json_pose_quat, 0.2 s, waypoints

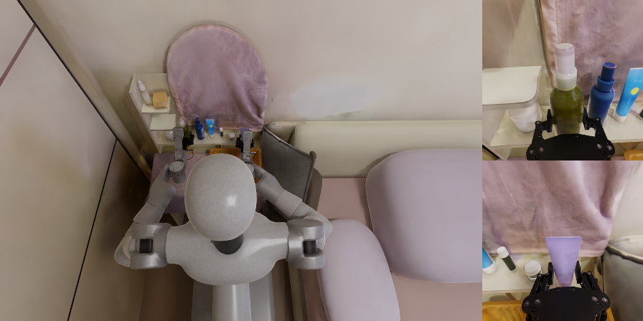R 588 -65 63, 97 2 -26, 2 -100 0, 34. L 591 228 83, 97 2 -25, 2 -100 0, 47. Camera -162 -22 1141, 50 -2 -87, -1 -100 2
{"right": {"position": [0.588, -0.065, 0.063], "rotation": [0.007, -0.793, -0.006, -0.609], "gripper": 0.034}, "left": {"position": [0.591, 0.228, 0.083], "rotation": [0.004, -0.792, -0.008, -0.611], "gripper": 0.047}}

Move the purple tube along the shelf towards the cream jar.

{"right": {"position": [0.566, -0.093, 0.060], "rotation": [0.005, -0.795, -0.008, -0.607], "gripper": 0.019}, "left": {"position": [0.570, 0.199, 0.080], "rotation": [-0.007, -0.794, 0.005, -0.608], "gripper": 0.032}}
